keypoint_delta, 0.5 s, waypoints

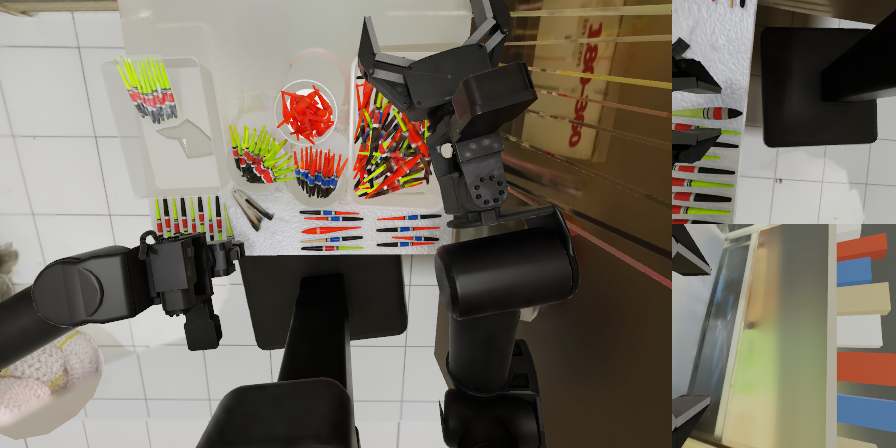R 82 419 129, -27 24 93, 96 0 28, 107. L -207 650 -226, 3 99 -17, -99 1 -11, 36. Camera 699, 0 96 -26, 100 0 0

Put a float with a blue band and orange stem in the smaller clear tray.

L503534484508499500487500498
